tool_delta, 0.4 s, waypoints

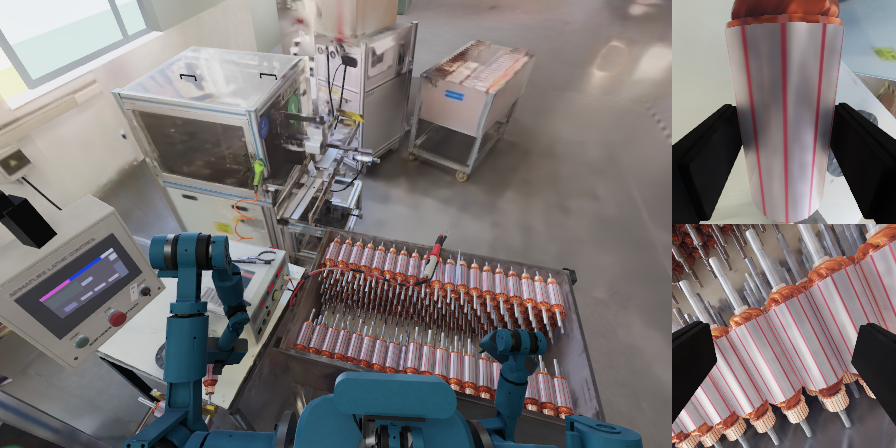R 496 1130 479, 1 96 27, 71 19 -68, 72. L -431 1131 461, -48 87 -8, -85 -49 -19, 47. Camera 1202, -1 71 70, 100 2 0

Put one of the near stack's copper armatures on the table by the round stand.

R500500500 L497522534499497507455
